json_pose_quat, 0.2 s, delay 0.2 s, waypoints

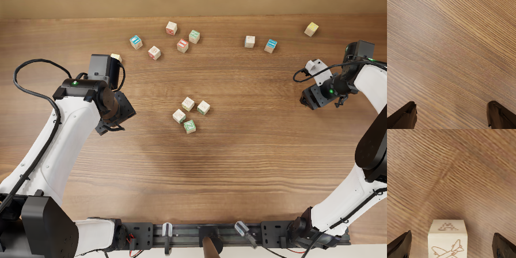R 415 -349 35, 23 13 -96, 51 -86 1, 66. L 315 251 125, 19 14 -97, 56 -83 0, 55. Camera 65 30 786, 31 1 -95, -1 -100 -1
{"right": {"position": [0.415, -0.349, 0.035], "rotation": [0.033, -0.955, -0.264, -0.130], "gripper": 0.066}, "left": {"position": [0.315, 0.251, 0.125], "rotation": [0.038, -0.949, -0.293, -0.114], "gripper": 0.055}}

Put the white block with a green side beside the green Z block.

{"right": {"position": [0.412, -0.349, 0.021], "rotation": [0.035, -0.957, -0.262, -0.117], "gripper": 0.067}, "left": {"position": [0.316, 0.251, 0.125], "rotation": [0.041, -0.948, -0.293, -0.115], "gripper": 0.056}}
